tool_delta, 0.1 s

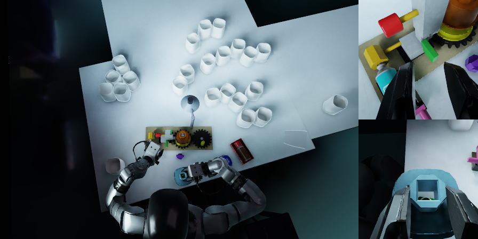R 17 1027 92, -83 51 -21, -24 1 97, 34. L -100 1054 221, 41 64 65, 84 0 -54, 30. Camera 1150, 0 94 33, 100 0 0

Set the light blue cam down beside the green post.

R504502498500501498466 L500500500500500500499
